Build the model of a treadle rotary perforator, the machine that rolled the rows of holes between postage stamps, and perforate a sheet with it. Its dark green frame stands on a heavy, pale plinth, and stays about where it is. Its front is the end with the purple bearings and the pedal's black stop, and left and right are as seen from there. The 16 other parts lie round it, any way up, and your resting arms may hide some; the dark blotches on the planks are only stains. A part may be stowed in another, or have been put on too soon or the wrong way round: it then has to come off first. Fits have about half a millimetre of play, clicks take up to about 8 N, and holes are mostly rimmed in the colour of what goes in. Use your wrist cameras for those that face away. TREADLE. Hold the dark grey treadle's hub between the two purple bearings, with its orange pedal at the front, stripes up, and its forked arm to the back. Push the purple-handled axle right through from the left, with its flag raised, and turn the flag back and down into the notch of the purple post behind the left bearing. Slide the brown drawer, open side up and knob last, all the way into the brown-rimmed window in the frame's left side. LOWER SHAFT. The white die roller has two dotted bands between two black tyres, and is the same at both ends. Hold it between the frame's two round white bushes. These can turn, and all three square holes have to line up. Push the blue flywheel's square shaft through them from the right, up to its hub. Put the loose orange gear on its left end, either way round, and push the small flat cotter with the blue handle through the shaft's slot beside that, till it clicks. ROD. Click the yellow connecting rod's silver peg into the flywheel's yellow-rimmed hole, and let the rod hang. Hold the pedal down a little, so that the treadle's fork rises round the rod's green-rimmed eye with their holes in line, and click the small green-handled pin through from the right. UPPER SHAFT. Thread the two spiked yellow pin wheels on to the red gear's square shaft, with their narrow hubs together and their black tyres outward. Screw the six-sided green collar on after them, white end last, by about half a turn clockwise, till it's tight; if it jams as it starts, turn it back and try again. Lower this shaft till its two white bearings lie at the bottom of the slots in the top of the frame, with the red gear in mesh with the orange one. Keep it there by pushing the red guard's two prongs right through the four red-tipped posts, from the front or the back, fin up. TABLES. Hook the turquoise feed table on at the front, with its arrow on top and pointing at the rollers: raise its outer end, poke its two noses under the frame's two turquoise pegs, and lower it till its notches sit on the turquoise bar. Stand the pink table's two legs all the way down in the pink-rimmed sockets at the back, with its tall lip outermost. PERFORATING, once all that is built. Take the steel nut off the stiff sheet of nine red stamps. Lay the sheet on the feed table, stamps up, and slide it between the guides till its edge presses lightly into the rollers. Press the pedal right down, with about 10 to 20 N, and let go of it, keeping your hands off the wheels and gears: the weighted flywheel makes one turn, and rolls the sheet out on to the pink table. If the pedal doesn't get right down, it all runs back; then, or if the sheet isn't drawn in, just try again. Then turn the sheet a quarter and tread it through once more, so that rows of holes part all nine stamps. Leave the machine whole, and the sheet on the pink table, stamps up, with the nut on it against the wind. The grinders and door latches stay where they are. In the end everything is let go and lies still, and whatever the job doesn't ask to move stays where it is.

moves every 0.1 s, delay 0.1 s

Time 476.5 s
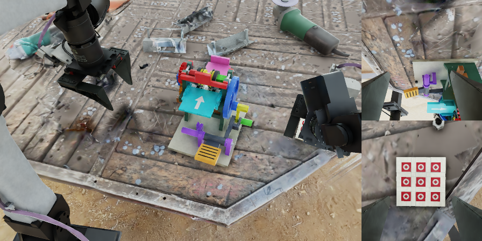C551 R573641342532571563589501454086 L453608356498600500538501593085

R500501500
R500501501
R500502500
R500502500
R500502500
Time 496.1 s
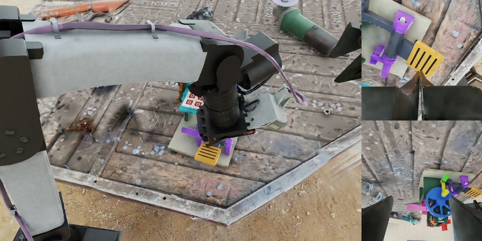C551 R577601358474596505478499402078 L509618324518598510506509401000

L502506494498503500500
L501505495
L500502497
hold
hold
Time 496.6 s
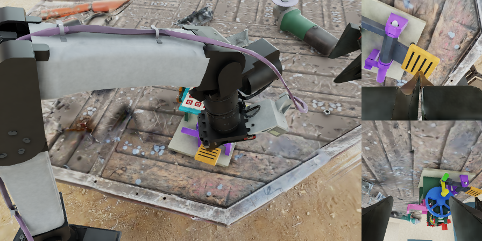C551 R577602358474596505478499402078 L510620322518598507503507400000

hold
L500487507
L500476514502501500500
L499459522504505501500
L497448530507508502500
L492449537507513504500
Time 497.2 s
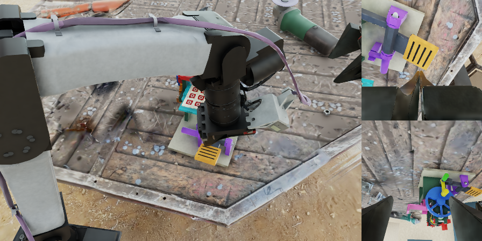C551 R577602358474596505478499402078 L508613323514599505499505400000

L489454540506517506500
L491476539503523507500
L495494536501527506500
L494512528500524506500
L492519522499519506500
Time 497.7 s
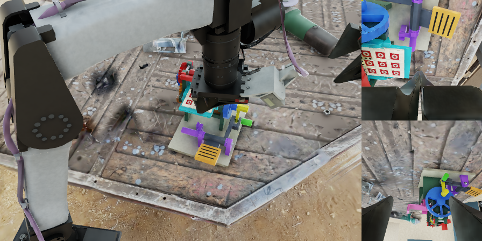C551 R577602358474596505478499402078 L505603334507600503474505404000

L491512515500511504500
L493507511500505503500
L494503508
L495501507
L495500507
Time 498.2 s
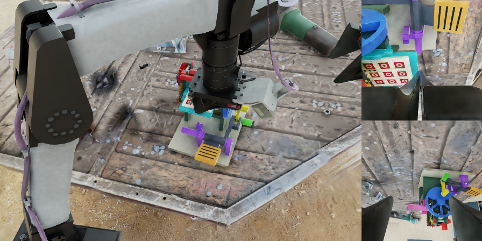C551 R577602358474596505478499402078 L504607337503600500461502408000

L495500507
L496500506
L497499504
L499498502
L500498501
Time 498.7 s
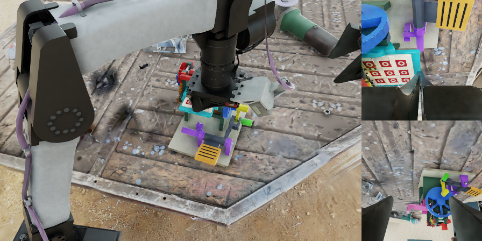C551 R577602358474596505478499402078 L503607338502600501462502408000

L501498501
L501498501
L501498501
L501499501
L501498501
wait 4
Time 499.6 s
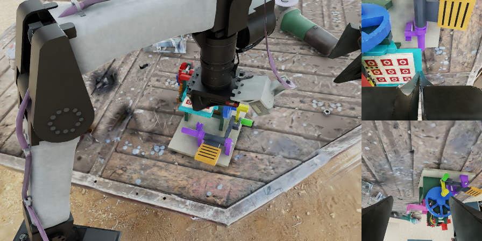C551 R577602358474596505478499402078 L503607339503600501462502408000

hold
hold
L500500500
L500501500
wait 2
L499502499
L499502500
L499503499
L499503499
L499504499
L499504499
L499505499
L499505499
L498505499
L498506499
L498506499
L498504499
L499503500
